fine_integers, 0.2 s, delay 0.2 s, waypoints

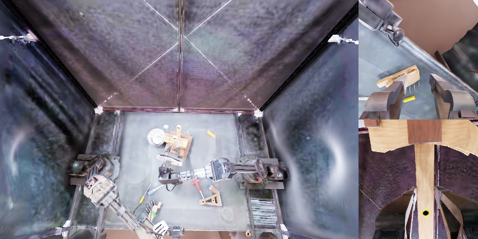R 138 19 130, 93 -27 -23, 28 96 1, 22. L -310 118 108, 11 17 -98, -64 76 6, 33. Camera -165 3 1142, 42 -1 -91, 1 -100 1
13812,1949,13015,2629,17908,-1954,2169,-31047,11755,10778,-10093,27983,1788,3310

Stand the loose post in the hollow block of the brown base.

13814,1750,11415,2692,17847,-1946,912,-31010,11759,10746,-10070,27980,1806,3344
